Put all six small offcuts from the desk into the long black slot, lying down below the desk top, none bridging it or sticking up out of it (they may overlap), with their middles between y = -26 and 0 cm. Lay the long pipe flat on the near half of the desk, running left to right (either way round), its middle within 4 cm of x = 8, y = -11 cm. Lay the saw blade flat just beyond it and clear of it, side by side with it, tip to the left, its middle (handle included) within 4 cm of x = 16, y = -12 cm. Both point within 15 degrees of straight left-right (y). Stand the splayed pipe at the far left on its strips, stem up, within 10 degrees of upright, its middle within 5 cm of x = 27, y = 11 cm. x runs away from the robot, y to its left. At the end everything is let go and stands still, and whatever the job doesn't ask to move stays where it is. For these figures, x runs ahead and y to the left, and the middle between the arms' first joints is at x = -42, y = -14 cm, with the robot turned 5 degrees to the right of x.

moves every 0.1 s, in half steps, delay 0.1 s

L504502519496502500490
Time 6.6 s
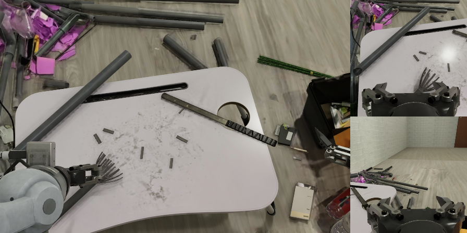C562 R584714368462527589592499539097e589714216 L446721344500585553600500500097e398599255

L508504537492502501490
L522508563488502501473
L539518575484504500479
L556526573484504502466
L565532562484504502477
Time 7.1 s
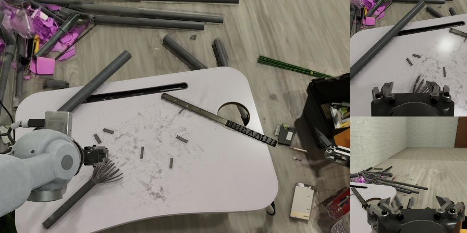C562 R584714368462527589592499539097e589714216 L453725354502590543600500497067e407599267

L575536543482506502466
L579536532482504502477
L581542510482504502475
L581548494482504500486
L556542485486504500492
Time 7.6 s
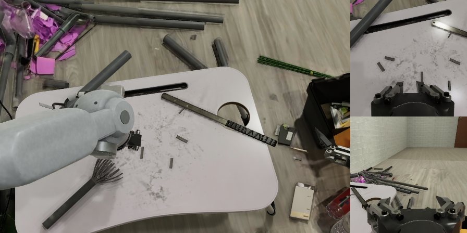C562 R584714368462527589592499539097e589714216 L473735360502596526600500493023e425605285

L536530486492502501500e514538516
L513514494e497526506
L506506499
L498498504
hold
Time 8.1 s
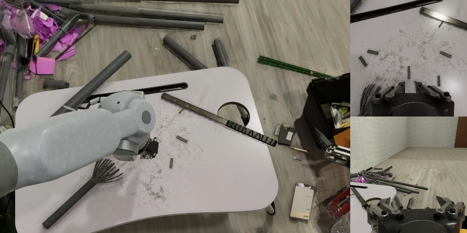C562 R584714368462527589592499539097e589714216 L479740358502598521600500492019e430612289

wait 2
L502510516
L502520532500502500500
L501524528
L498518518
L499514506e494526501
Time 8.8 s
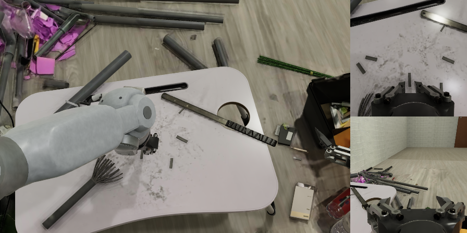C562 R584714368462527589592499539097e589714216 L479744362502598521600500491019e432615290

L500510500e490524499
L502508500
L502506502
L500508500
L500512498
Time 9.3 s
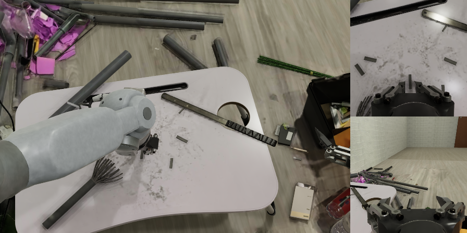C562 R584714368462527589592499539097e589714216 L479746363502598521600500491019e431618290

L500514498498500500481
L500516496498500500481
L501514492498502500490
L501514490498502500495e496514500
L501514488498500500495
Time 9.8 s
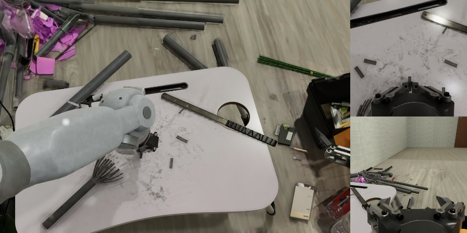C562 R584714368462527589592499539097e589714216 L479746364503598522600499491005e431619290

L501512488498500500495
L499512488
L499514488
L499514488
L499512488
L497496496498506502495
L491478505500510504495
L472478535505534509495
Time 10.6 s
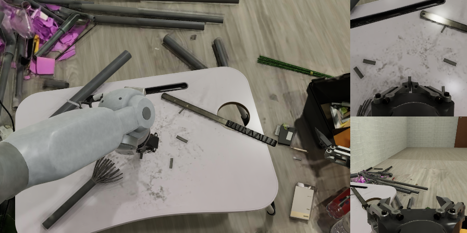C562 R584714368462527589592499539097e589714216 L479746364503598521599500488005e431619290

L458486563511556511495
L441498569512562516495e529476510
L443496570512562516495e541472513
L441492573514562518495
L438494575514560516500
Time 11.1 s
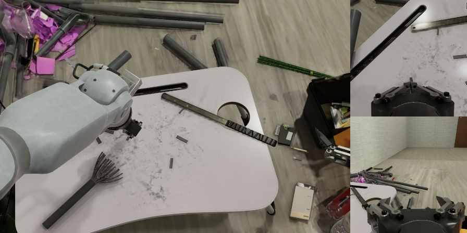C562 R584714368462527589592499539097e589714216 L470743378506596529579513440000e436615292

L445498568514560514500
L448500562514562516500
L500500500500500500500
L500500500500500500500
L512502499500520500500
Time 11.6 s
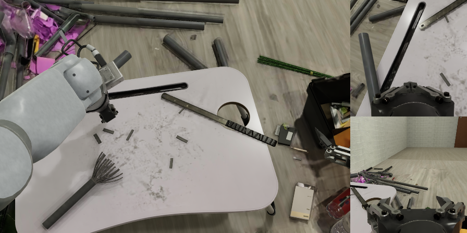C562 R584714368462527589592499539097e589714216 L463742389510594534553524419000e439617293

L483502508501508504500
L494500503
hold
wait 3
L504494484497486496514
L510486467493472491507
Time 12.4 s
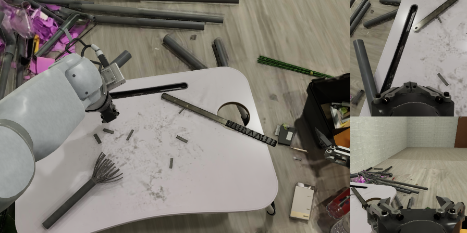C562 R584714368462527589592499539097e589714216 L462742389510594533550524417001e439617293

L525482447488458486510
L535484432484448482500
L537492430482446482511
L532496435482446482508
L528502453488462486505e500480496
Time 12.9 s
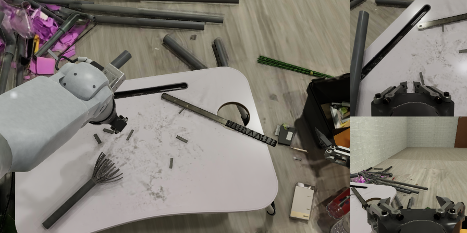C562 R584714368462527589592499539097e589714216 L466739376509596526583508445015e432612290

L520510464493476491500e516476502
L504508482496490498500
L499506490
hold
hold
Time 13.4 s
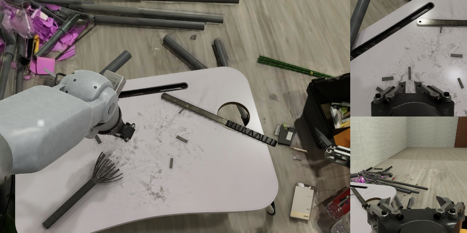C562 R584714368462527589592499539097e589714216 L470740370511597523591500458017e433610289

hold
L504512515
L512524532500498500500
L511526528
L508516519e531508514
L503510510e525496509
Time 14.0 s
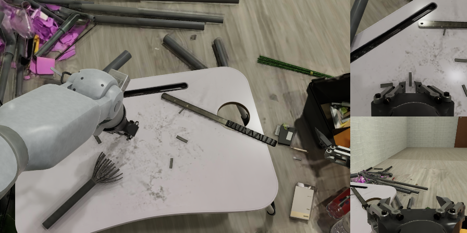C562 R584714368462527589592499539097e589714216 L471745374511597522591499459017e436614292

L499506506
L496506503
L500508500
L500510498500500500482
L500512496500500500482
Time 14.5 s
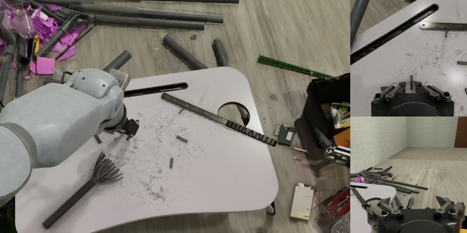C562 R584714368462527589592499539097e589714216 L471746375511597523591500459014e439614293

L502512496500500500490
L503510494e514498504
L498494500500504502500e514488502
L493478505500510504500
L478478532509532507496
